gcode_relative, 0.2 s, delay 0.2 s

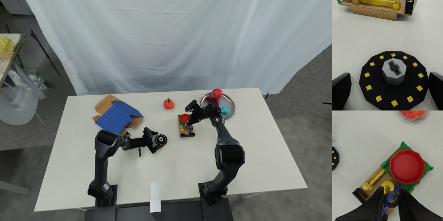R 392 -198 161, 34 33 -88, 69 -72 0, 16. L 321 -3 12, 32 -82 -47, -93 -37 1, 90. Camera -149 -11 1054, 56 -4 -83, -3 -100 3

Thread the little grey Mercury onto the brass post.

T1 G91 G1 X0.5 Y3.8 Z-3.6 A0.0 B0.0 C-4.4 S11.5
T2 G91 G1 X0.0 Y0.0 Z0.0 A0.0 B0.0 C0.0 S90.0
